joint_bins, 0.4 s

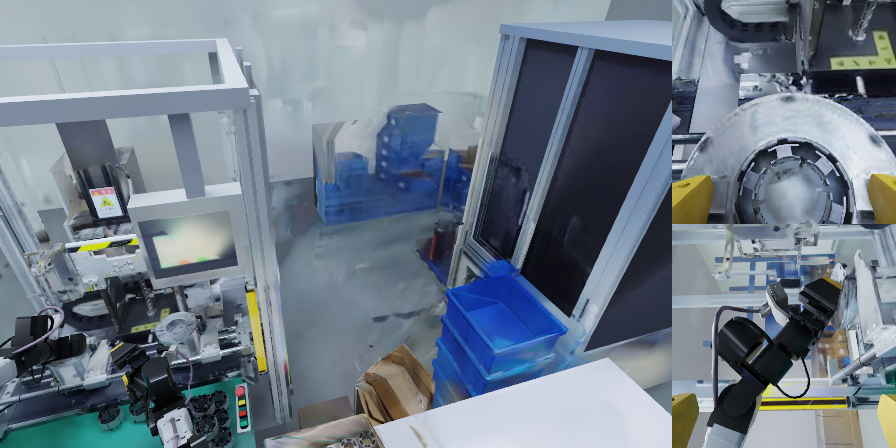R joints 17 63 30 32 -25 90, 326 -56 276, 74 67 -2, -2 0 -100, 93. L joints -10 108 88 -21 -7 -6, 528 158 193, 76 0 -65, -1 -100 -1, 78. Camera -448 -399 1104, 81 -24 -53, -29 -96 0

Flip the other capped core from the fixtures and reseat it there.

128 128 128 128 128 128 254 123 95 101 133 127 127 210
